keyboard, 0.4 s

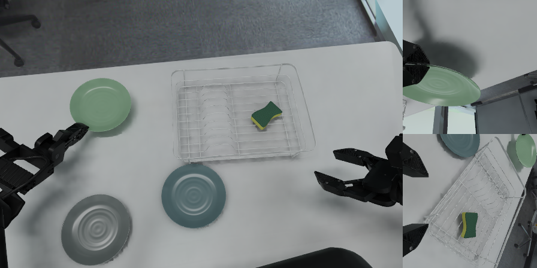R 303 629 206, -49 71 51, 72 1 69, 71. L -360 754 360, 31 56 77, 36 -82 45, 3. Camera 819, 0 91 41, 100 0 0

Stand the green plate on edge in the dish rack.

L> d27 r56 w7 i8 e9 j10 x3
